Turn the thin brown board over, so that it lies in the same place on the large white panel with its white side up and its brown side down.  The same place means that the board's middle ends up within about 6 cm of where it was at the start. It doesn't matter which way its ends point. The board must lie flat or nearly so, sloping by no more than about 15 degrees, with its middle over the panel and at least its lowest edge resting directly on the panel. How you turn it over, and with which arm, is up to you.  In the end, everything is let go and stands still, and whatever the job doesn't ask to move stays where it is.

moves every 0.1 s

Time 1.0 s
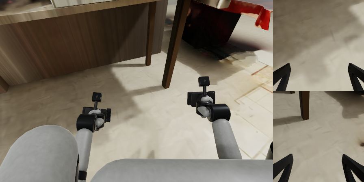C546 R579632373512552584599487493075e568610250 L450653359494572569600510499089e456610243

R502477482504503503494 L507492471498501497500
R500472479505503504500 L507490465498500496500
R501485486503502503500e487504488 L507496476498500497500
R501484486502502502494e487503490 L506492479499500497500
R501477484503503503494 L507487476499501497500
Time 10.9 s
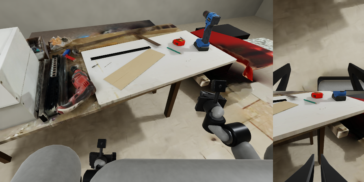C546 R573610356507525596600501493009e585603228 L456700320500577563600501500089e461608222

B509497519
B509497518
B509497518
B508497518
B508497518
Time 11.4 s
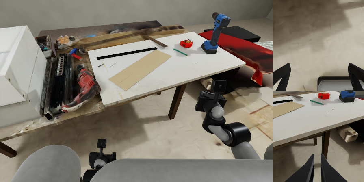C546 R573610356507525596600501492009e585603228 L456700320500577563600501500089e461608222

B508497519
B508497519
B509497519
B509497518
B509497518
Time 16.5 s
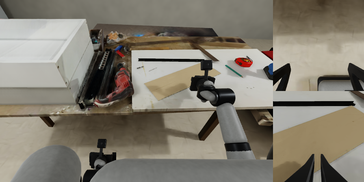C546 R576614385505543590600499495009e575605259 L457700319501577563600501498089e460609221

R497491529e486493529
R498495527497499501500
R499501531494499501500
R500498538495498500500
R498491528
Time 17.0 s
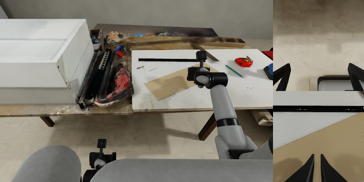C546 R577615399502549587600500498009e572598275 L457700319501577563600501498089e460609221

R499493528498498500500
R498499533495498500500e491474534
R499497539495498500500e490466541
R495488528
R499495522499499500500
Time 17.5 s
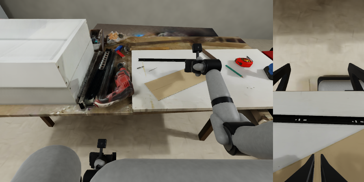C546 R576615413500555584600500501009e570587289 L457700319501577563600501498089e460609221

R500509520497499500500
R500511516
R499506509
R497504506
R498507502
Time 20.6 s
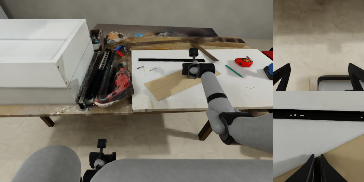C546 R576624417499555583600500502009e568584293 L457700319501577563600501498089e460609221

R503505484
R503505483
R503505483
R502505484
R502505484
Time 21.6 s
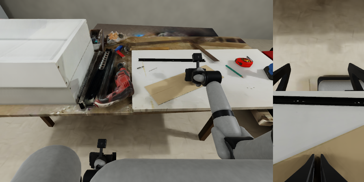C546 R577624404499555584600500501009e571595280 L457700319501577563600501498089e460609221

R501505483
R501505484
R501505483
R500505483
R501505483
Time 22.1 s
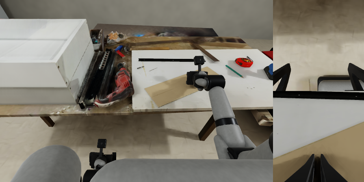C546 R577624398499555584600500501009e572599274 L457700319501577563600501498089e460609221

R501505483
R501505483
R502505483
R502505483
R502505483
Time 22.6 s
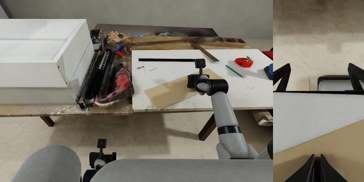C546 R576624392499555584600500502009e573602269 L457700319501577563600501498089e460609221

R501505483
R501505483
R502506483
R502505483
R502499487
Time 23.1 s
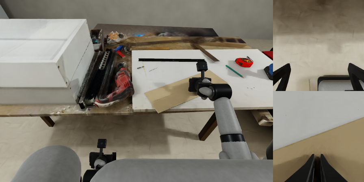C546 R576624385499555583600500502009e573604263 L457700319501577563600501498089e460609221

R501493491
R501484495
R501474498
R501476502
R501480505504500499500
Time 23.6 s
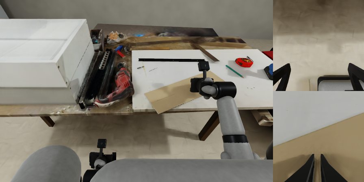C546 R576622382499559581600501501009e574604263 L457700319501577563600501498089e460609221

R501484505503500499500
R500485505503500499500
R500485505503500499500
R500484505504500499500
R499487504
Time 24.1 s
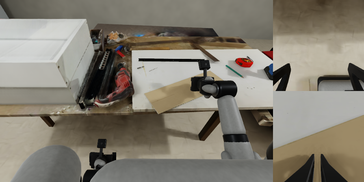C546 R576620382499558581600500501009e574604263 L457700319501577563600501498089e460609221

R500493503
R500496502
R500497501
hold
hold
R499500511
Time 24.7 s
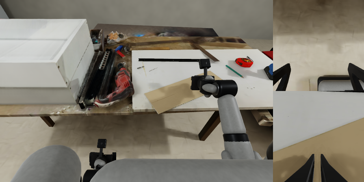C546 R577619383500557582600499501009e574603264 L457700319501577563600501498089e460609221

R498501521
R497500531
R493498536
R496505524
R496511511
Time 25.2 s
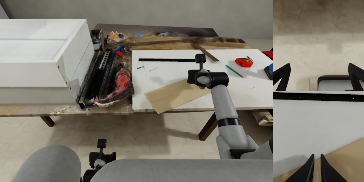C546 R577620396500556583600499500009e573599274 L457700319501577563600501498089e460609221

R497519501
R497522498
R498513498
R497510497
R497509496
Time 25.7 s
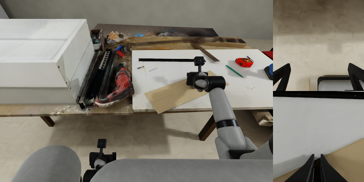C546 R577624397500555584600499500009e573599274 L457700319501577563600501498089e460609221

R498509496
R497509496
R497509496
R498509493
R498508491
R498508486
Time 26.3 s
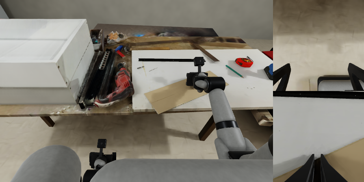C546 R576624396500554584600499501009e572600272 L457700319501577563600501498089e460609221

R499508484497500501500
R501508483497500500500
R502508482
R503508482
R504508482
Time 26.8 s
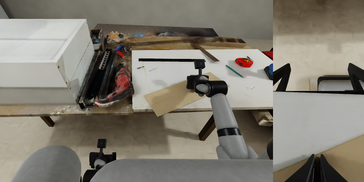C546 R575624390499554584600499502009e573603267 L457700319501577563600501498089e460609221

R505508482497501500500
R504508481497501500500e497506485
R504508481497501500500e497506485
R503508482
R503508482
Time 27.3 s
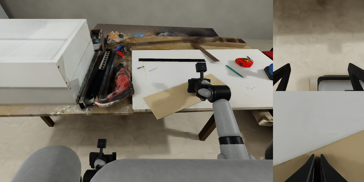C546 R574624384498554584600500502009e572605261 L457700319501577563600501498089e460609221

R504508482
R505508482497501499500
R505508482497501499500
R504508482
R504508481
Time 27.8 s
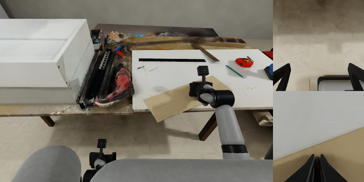C546 R574624378499554584600499502009e572607256 L457700319501577563600501498089e460609221

R504508481
R504508482497501500500
R504508482
R504508482
R504508482
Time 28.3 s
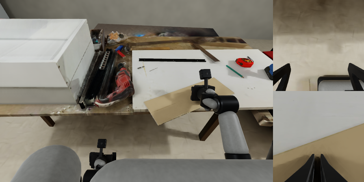C546 R575624372499554584600500502009e572608250 L457700319501577563600501498089e460609221

R504508482497501500500
R504507482497501500500
R504507482497500500500
R503500487497500499500
R503493491497501499500
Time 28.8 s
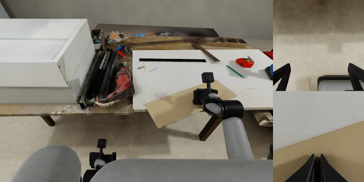C546 R575624366499556583600499502009e572609245 L457700319501577563600501498089e460609221

R502484495
R502475498
R503477502
R503482505503500500500
R503488504
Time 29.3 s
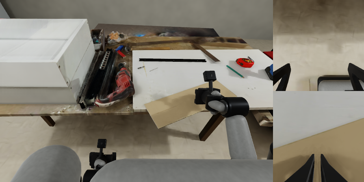C546 R575621363499559581600500501009e573609246 L457700319501577563600501498089e460609221

R502489504
R501489504
R501489504
R501491503
R500494501
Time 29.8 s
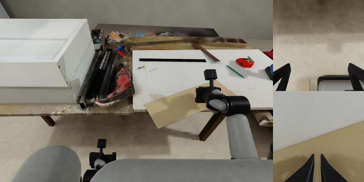C546 R576619364499558582600500501009e573609246 L457700319501577563600501498089e460609221

R500496501
R500498500
hold
hold
R498496491504500505500
R495494481508500510500
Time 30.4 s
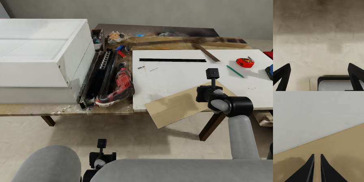C546 R575616363497553585600503502009e573609243 L457700319501577563600501498089e460609221

R492498473509499514500
R491502470508498516500
R493500472508498516505
R495503471507497513505
R493506471506496514505
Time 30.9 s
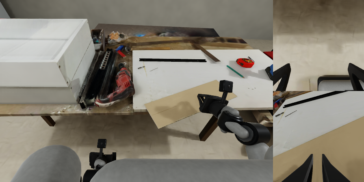C546 R572614350481533592595531508014e580605222 L457700319501577563600501498089e460609221

R493509470504496514500
R492508472505495516505
R491509473505494516500e489492468
R493510474504495517505
R497510476503496517500
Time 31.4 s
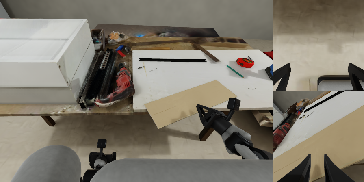C546 R567616337465516592581555522021e581599207 L457700319501577563600501498089e460609221

R500506485501498510500
R501509489501500509506
R501510491502500512506
R502512491501501512500
R500511493500501510507
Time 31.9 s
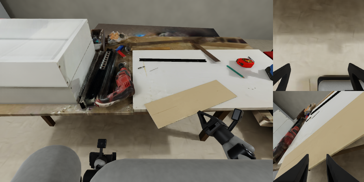C546 R568620333462506592570567524028e577599203 L457700319501577563600501498089e460609221

R501508495500500508507
R501509496500500507500
R501508496500501506500
R501508496500501507500
R501507496501500506500
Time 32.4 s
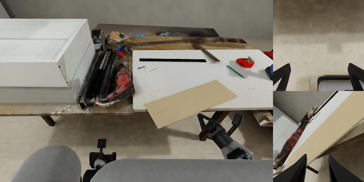C546 R569623331461501592562575525033e575599203 L457700319501577563600501498089e460609221

R500505497493500519507e488505502
R499501499486501532507e484508506
R501500501484501535500
R503499502486501532500
R502500501489501525500
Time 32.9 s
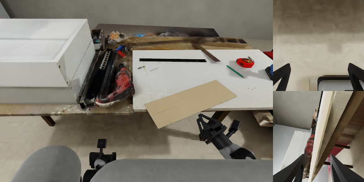C546 R568624331461500592514599506039e570603206 L457700319501577563600501498089e460609221

R502500501491501519500e485507509
R501501500495500510500e487506507
R502500501499501503500
hold
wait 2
R498501507
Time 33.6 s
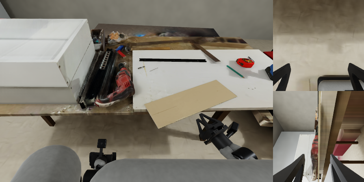C546 R568624331462500592501600500039e567605208 L457700319501577563600501498089e460609221

R495501513
R492499520500500500492
R491499522499500499492
R493499519499501499493e492507518
R494499515e490506515
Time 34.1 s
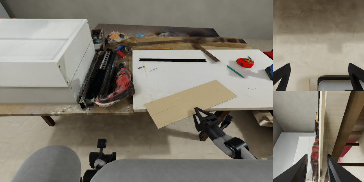C546 R566623340463500593501600500030e566608215 L457700319501577563600501498089e460609221

R496501507500500500470
R497501502500499500471
R499501500499500500486
hold
hold
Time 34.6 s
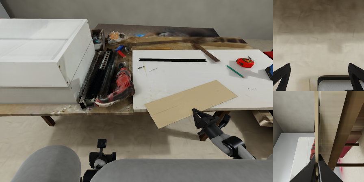C546 R565624341463501593500600499003e565608217 L457700319501577563600501498089e460609221

hold
R499492500
R499486500
R500480500
R500475500
R501483499
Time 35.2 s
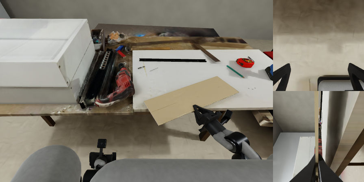C546 R564617341462501592501600499003e565608217 L457700319501577563600501498089e460609221

R500493499
hold
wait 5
R502486507505500494498
R504473513510500488498
R506463519513500484498
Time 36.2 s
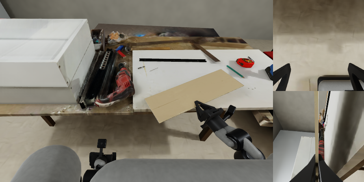C546 R565611344462498593510599507003e566609218 L457700319501577563600501498089e460609221

R506460522513500483498
R506461524513501483498
R506462525513501483498
R506462527513501483498
R507461528513501483498e513498529
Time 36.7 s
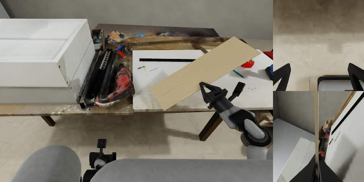C546 R568594355462490592538589526003e573609229 L457700319501577563600501498089e460609221

R508463530513502483498e513497531
R509465530512503483498
R508468531511503483498
R506469531511502482498
R506470530509502481498
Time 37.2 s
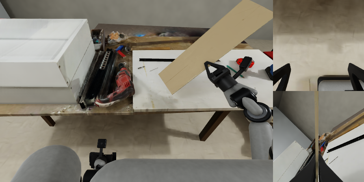C546 R574579370463484592564567537003e581606243 L457700319501577563600501498089e460609221

R508472530508503481498
R507474528507502481498
R506476527507502480498
R506479524507503480498
R505480523507502480498
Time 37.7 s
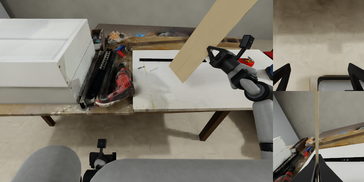C546 R577569383463487592584538539003e590599255 L457700319501577563600501498089e460609221

R505484519507502480498
R504485515507502480498
R502489510506502480498
R501491507506502480498
R501495505504502479498
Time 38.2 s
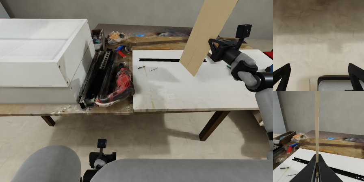C546 R579565388463491592593503538003e597592259 L457700319501577563600501498089e460609221

R501498504503501479498
R501500502502501479498
R500500501502500479498
R499501501502500479498
R498499501502499479498
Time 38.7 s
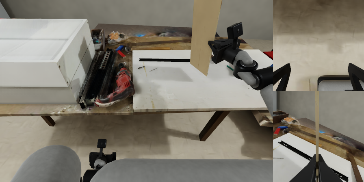C546 R580568389463503593588471536003e604585259 L457700319501577563600501498089e460609221

R499500500502498479498
R500501500502498478498
R499505500501498478498
R498506500501497479498
R499507501502496479498
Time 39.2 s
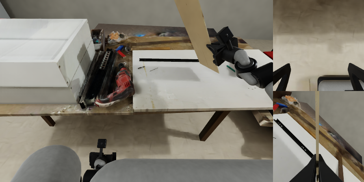C546 R579572389463516591571442539003e610577258 L457700319501577563600501498089e460609221

R501509501502496479498
R503513501501497479498
R503515501501496479498
R502516501501495479498
R503516501501495479498
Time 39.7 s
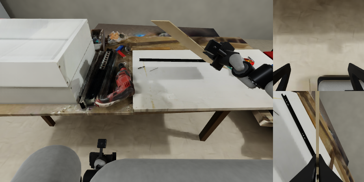C546 R579581389463529588543421544003e614570259 L457700319501577563600501498089e460609221

R502517501501495480498
R503518501501494480498
R504521501501493480498
R504521502501493480498
R503522502501493481498
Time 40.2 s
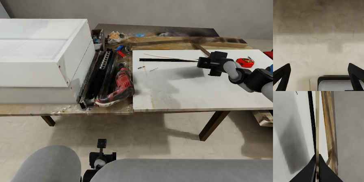C546 R580594388465542584509412547003e614567261 L457700319501577563600501498089e460609221

R502521502501492481498
R502520502501493484498
R501517502501495488498
R501514502501496491498
R500509501500497493498
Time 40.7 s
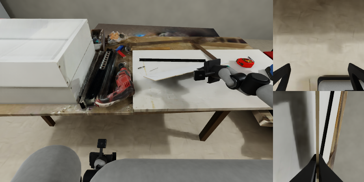C546 R580605388467550580484413547003e613568264 L457700319501577563600501498089e460609221

R501506502501498496498
R501505502
R502506502
R501505501
R500506501
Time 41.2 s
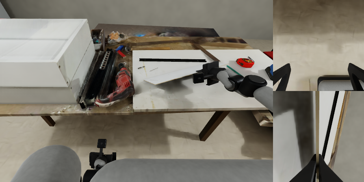C546 R580609389467550580482413547003e612569264 L457700319501577563600501498089e460609221

R500506500
R500506500
R501503500
hold
hold
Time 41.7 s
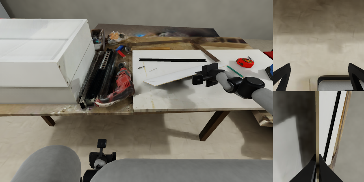C546 R580611389467550580482413547003e611570264 L457700319501577563600501498089e460609221

hold
R501501500500500499517
R501501500500500499517
R500501500500500499530
R500501501499500499518
